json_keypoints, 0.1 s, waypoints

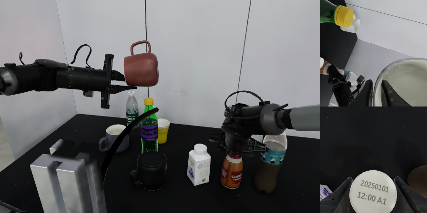R 333 -198 131, 63 -13 -77, -20 -98 0, 42. L 310 111 323, 58 -78 -24, 35 -3 94, 9. Camera -242 -90 512, 89 19 -41, 21 -98 0
{"right": {"points": [257.7, -182.6, 223.0, 339.3, -167.5, 130.9, 326.8, -228.5, 130.9]}, "left": {"points": [239.7, 204.3, 352.4, 314.9, 110.9, 337.0, 304.6, 111.7, 309.6]}}

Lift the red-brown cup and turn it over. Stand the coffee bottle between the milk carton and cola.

{"right": {"points": [256.4, -181.3, 223.5, 340.7, -151.3, 130.5, 320.9, -244.4, 131.1]}, "left": {"points": [241.0, 205.1, 352.8, 313.6, 111.3, 332.2, 306.3, 111.8, 313.6]}}
